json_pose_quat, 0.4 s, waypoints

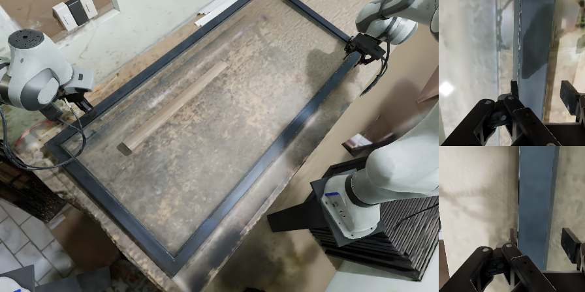R 533 -870 47, 4 2 -100, 85 53 4, 53. L 528 247 70, 4 0 -100, 84 53 4, 51. Camera 3 1 868, 32 -20 -93, -29 -95 10
{"right": {"position": [0.533, -0.870, 0.047], "rotation": [0.012, 0.485, 0.874, 0.016], "gripper": 0.053}, "left": {"position": [0.528, 0.247, 0.070], "rotation": [0.016, 0.483, 0.876, 0.012], "gripper": 0.051}}

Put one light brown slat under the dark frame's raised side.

{"right": {"position": [0.531, -0.775, 0.077], "rotation": [0.005, 0.486, 0.874, 0.009]}, "left": {"position": [0.478, 0.221, 0.090], "rotation": [0.006, 0.486, 0.874, 0.016], "gripper": 0.052}}
